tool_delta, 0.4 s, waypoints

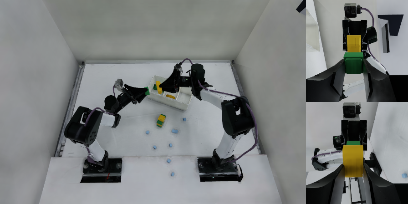R 47 725 534, -98 11 15, 13 98 12, 30. L -43 738 514, 75 -17 64, -13 -99 -11, 31. Camera 963, 0 86 52, 100 0 0

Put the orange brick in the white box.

R497499506500500501470 L500500500500500500469
